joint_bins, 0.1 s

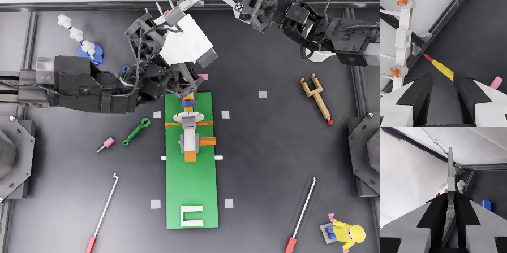R joints -37 -1 41 -9 -36 64, 271 -58 250, 51 86 -6, 43 -31 -85, 6. L joints 4 6 13 62 54 -59, 180 15 232, 74 -38 -55, -64 -62 -44, 20. Camera -156 -7 800, 29 1 -96, -1 -100 -1

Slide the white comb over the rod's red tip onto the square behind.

128 138 126 137 120 135 0 128 128 128 128 128 128 87
